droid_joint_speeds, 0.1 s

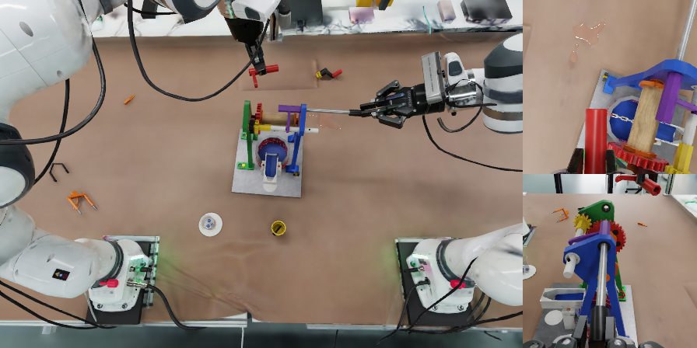R joints 28 -28 -12 -155 73 129 -118, 379 -239 322, 9 87 -48, 100 -9 3, 16. L joints -17 17 -28 -85 -3 108 34, 479 42 377, -4 -23 -97, -97 -21 9, 18. Camera -10 28 930, 33 2 -94, 0 -100 -3

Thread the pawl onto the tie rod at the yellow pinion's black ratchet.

[0.00, 0.00, 0.00, 0.00, 0.00, 0.00, 0.00, 1.00, 0.01, -0.16, -0.05, -0.07, -0.18, -0.18, 0.29, 1.00]
